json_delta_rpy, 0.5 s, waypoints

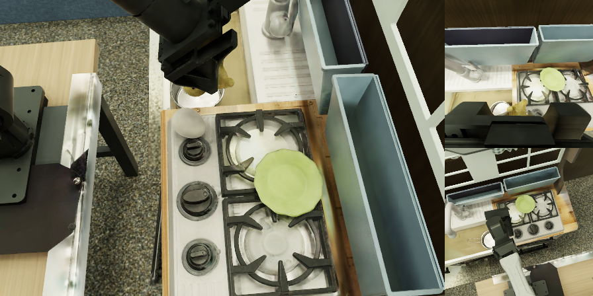R 304 30 101, 64 -5 -77, -6 -100 2, 38. Camera 303 -299 524, 2 45 -89, 100 -8 -1

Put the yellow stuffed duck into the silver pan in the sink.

{"arm": {"position": {"x": -24.5, "y": 56.7, "z": -18.8}, "rotation": {"roll": 0.2, "pitch": 0.9, "yaw": -2.3}, "grip": 0.43}}
